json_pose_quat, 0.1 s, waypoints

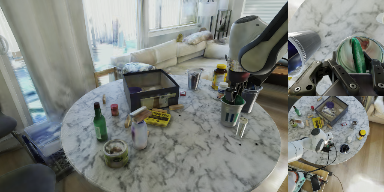R 413 -220 116, 2 -25 -97, -2 97 -25, 56. Camera 121 506 497, 70 -54 -46, -62 -79 -2
{"arm": {"position": [0.413, -0.220, 0.116], "rotation": [0.008, -0.011, 0.992, -0.126], "gripper": 0.056}}

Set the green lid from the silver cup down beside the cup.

{"arm": {"position": [0.409, -0.212, 0.144], "rotation": [0.004, -0.040, 0.995, -0.092], "gripper": 0.046}}
